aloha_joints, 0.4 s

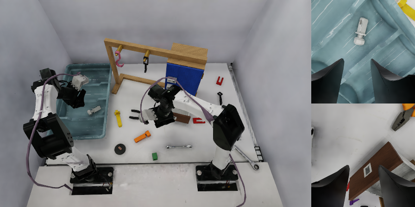R joints 46 103 85 -63 -10 -67, 250 -53 119, -2 22 -98, 92 39 7, 51. L joints 22 93 80 -58 30 59, 339 384 161, 44 -36 -82, -66 -75 -2, 48. Camera -167 10 942, 53 -2 -85, -2 -100 1
[0.384, 1.624, 1.389, -1.018, 0.517, 1.036, 0.52, 0.800, 1.802, 1.477, -1.098, -0.171, -1.175, 0.56]

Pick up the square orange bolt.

[0.384, 1.624, 1.389, -1.018, 0.517, 1.036, 0.53, 0.957, 1.976, 1.708, -1.210, -0.040, -1.061, 0.56]
